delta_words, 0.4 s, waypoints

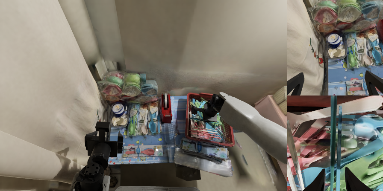R 364 811 373, 0 100 0, 19 0 98, 27. L -156 560 197, -4 58 82, 99 12 -3, 88. Base. Camera 889, -2 83 56, 100 2 0

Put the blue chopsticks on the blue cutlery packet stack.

R down 6 away 2 tipaway 0 open 1 L right 0
